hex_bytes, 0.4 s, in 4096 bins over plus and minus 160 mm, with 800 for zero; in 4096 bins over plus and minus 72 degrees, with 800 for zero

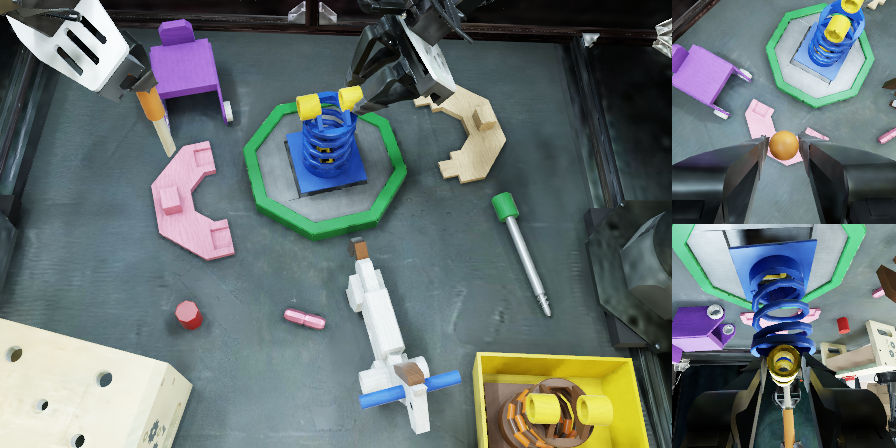R 47 537 428, -67 70 -24, 27 -7 -96, 28. L -169 427 362, 37 87 33, 69 -2 -72, 19. Camera 699, 4 90 44, 100 -5 0

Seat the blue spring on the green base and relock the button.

7B280E7B07FC7F57F6FFF800800800800800800FFF
